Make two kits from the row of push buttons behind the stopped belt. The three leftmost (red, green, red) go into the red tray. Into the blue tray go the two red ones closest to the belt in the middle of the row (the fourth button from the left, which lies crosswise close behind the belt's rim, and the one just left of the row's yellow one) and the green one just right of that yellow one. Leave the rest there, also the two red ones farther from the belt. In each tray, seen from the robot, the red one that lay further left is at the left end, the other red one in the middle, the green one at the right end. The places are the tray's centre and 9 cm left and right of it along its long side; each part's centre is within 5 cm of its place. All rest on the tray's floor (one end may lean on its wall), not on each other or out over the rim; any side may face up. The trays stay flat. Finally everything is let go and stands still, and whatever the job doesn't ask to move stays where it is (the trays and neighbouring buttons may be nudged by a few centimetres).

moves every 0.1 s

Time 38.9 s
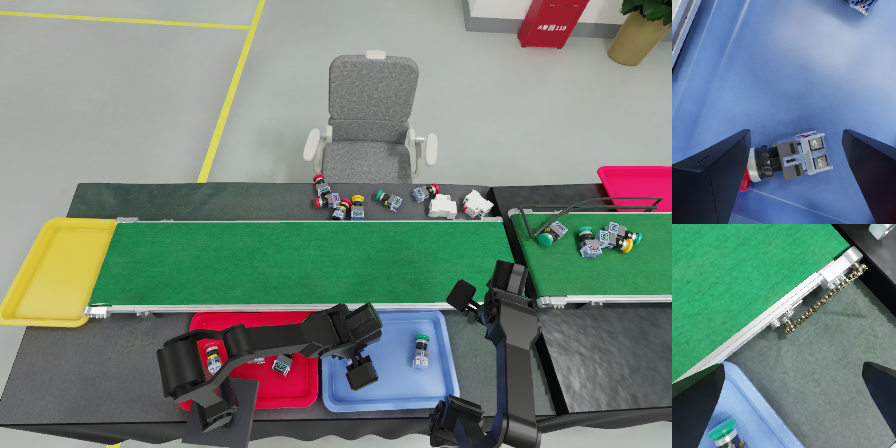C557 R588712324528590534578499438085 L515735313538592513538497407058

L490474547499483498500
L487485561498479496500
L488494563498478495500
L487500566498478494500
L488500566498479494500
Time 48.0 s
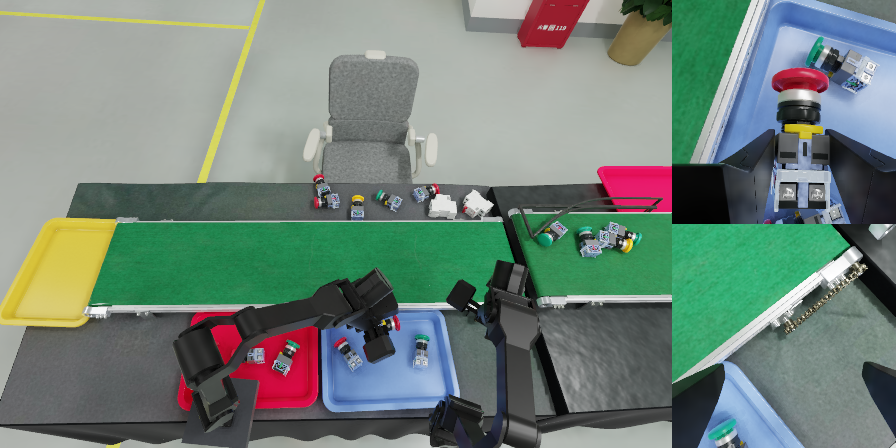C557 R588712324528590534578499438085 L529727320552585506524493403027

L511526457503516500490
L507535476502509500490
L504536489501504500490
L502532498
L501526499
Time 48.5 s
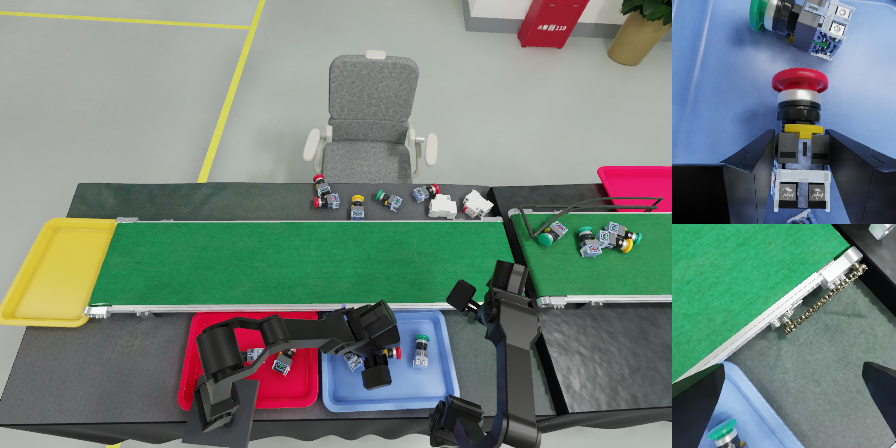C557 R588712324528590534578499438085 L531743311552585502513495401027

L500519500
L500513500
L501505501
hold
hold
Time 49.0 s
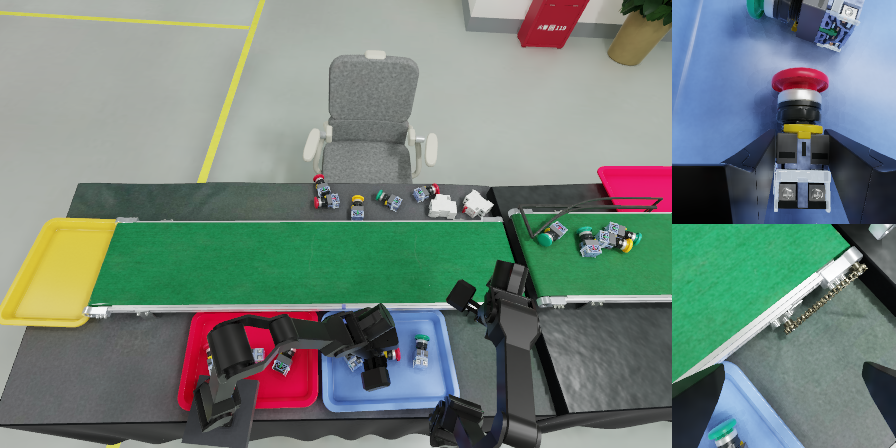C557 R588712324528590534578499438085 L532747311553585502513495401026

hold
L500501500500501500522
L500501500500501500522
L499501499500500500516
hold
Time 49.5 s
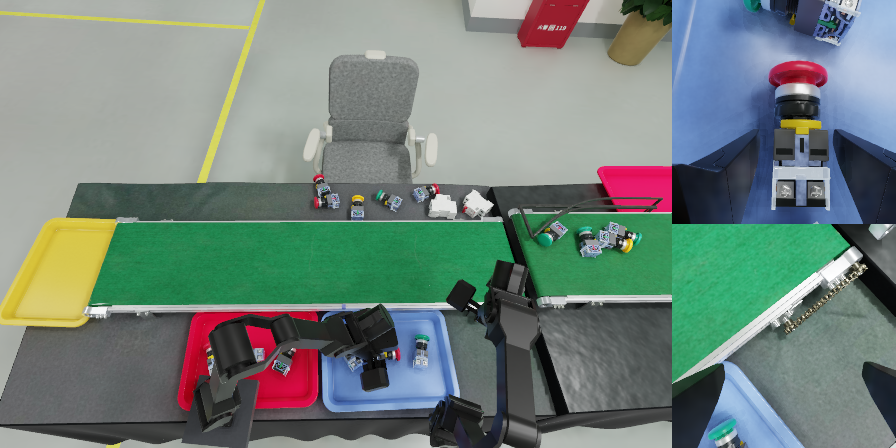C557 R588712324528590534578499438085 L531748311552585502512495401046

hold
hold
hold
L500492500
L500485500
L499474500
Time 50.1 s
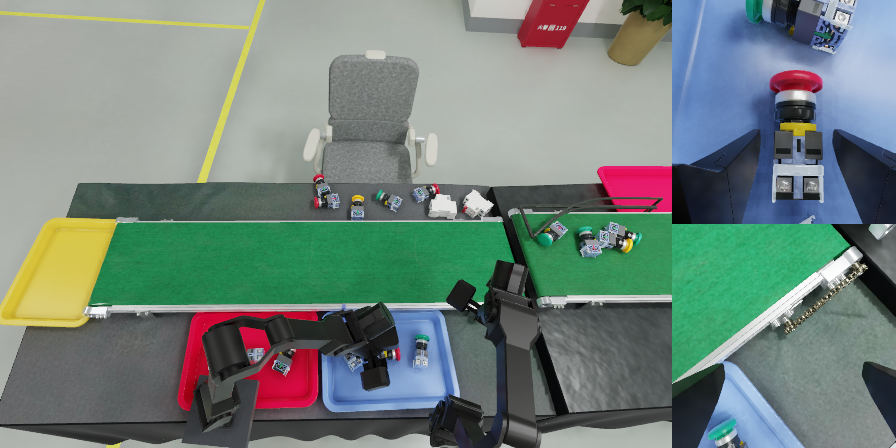C557 R588712324528590534578499438085 L531744311553585502512495401046

L497466500
L488460498496494502505
L478459497492487505505
L470464497487477509513
L467470497484471512511
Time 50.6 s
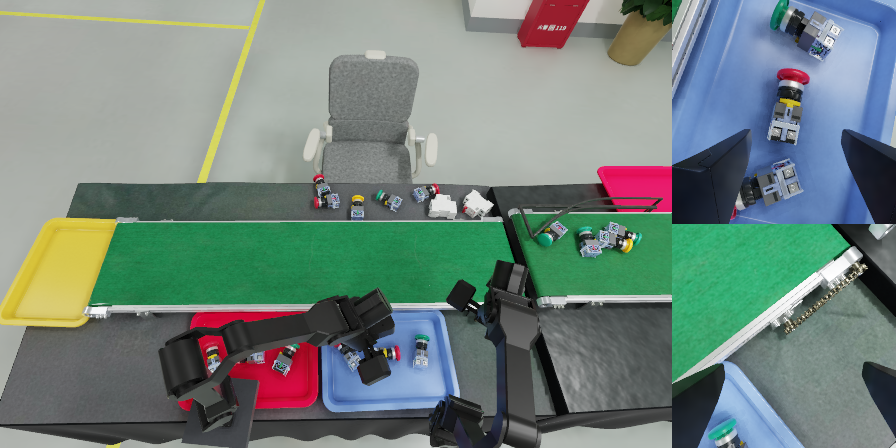C557 R588712324528590534578499438085 L522725310544590502534486407060

L464475497483467513517
L463477497484467513511
L462479496486466513515
L462480496487466513508
L462480496489465514507
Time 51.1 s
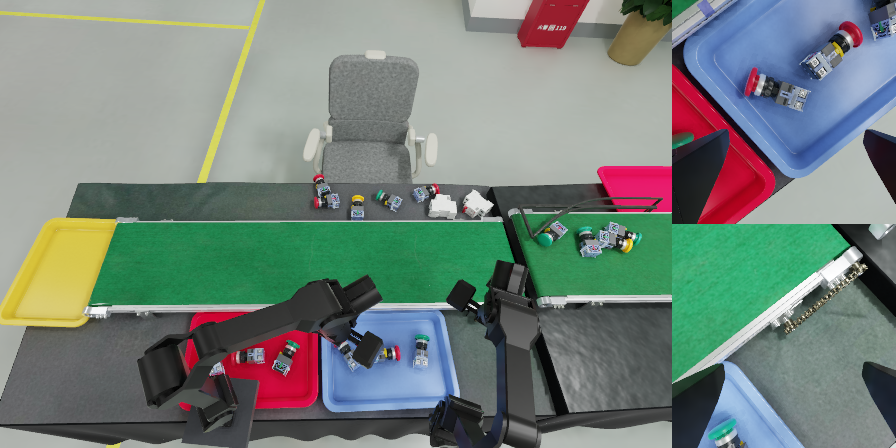C557 R588712324528590534578499438085 L504713309520598499583483448084

L462480496490465514500
L464481497492467513500
L466482497493468513500
L474486498496477509500
L481490498498484506500
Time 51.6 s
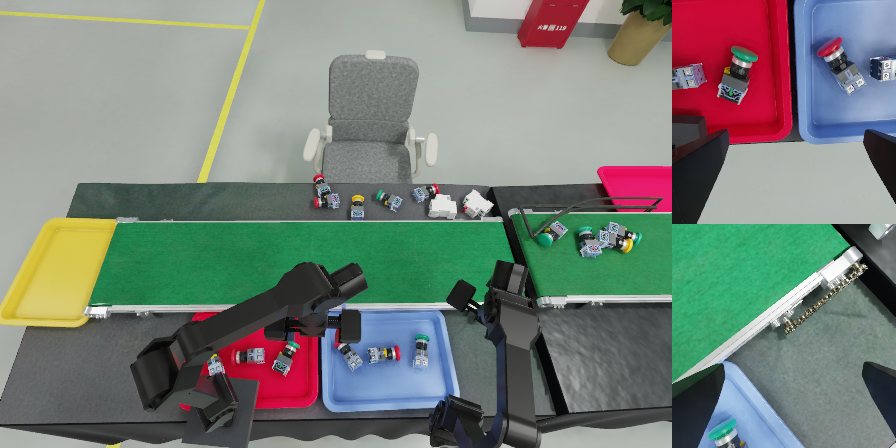C557 R588712324528590534578499438085 L488704309500600494600499497085

L490495499499494503500
L497498500
hold
hold
hold
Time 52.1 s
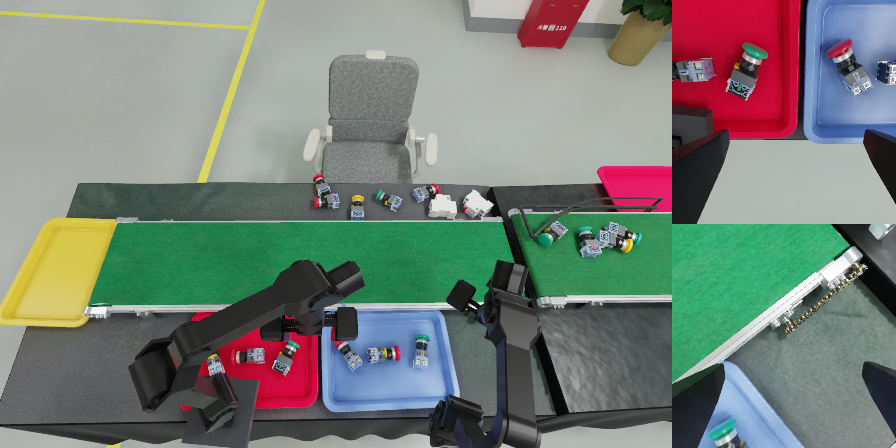C557 R588712324528590534578499438085 L487703309499600494600501500085

hold
hold
hold
hold
hold
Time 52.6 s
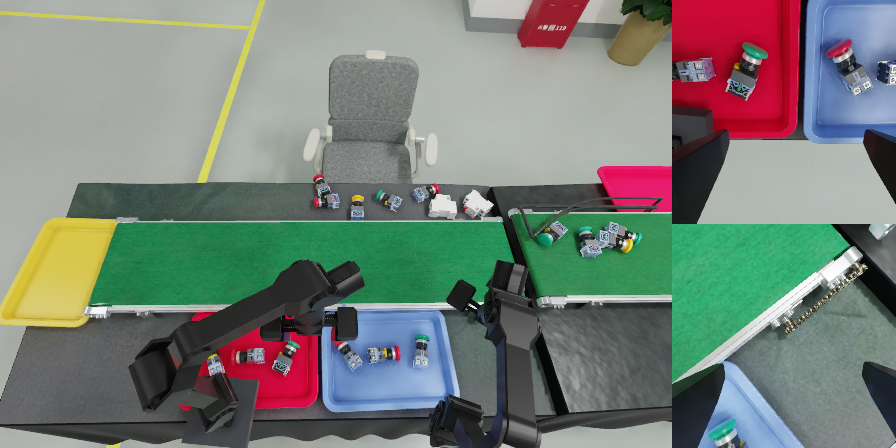C557 R588712324528590534578499438085 L487703309499600494600501500085

hold
hold
hold
hold
hold
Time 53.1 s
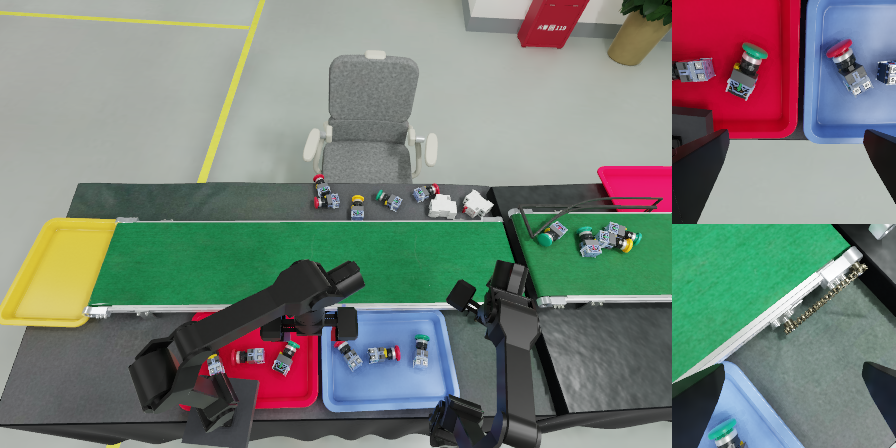C557 R588712324528590534578499438085 L487703309499600494600501500085

done
